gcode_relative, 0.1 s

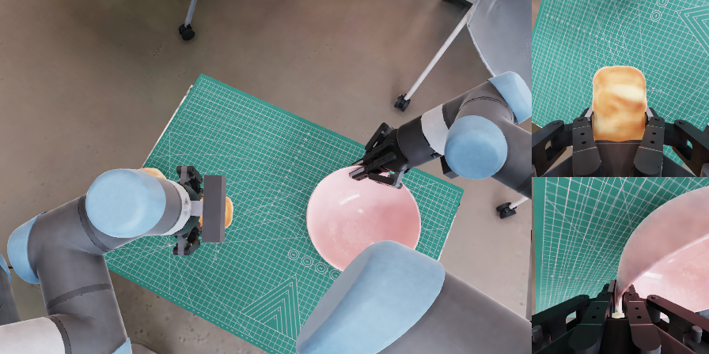R 588 -49 91, -42 52 -74, -87 -46 16, 7. L 372 156 146, 28 -4 -96, -87 -43 -23, 46. Camera 224 -47 951, 30 16 -94, 47 -88 0

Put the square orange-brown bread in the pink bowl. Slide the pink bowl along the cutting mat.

T1 G91 G1 X-0.5 Y3.3 Z0.0 A0.0 B0.0 C0.0 S0.3
T2 G91 G1 X2.3 Y-1.8 Z1.3 A0.1 B-0.4 C0.8 S6.1
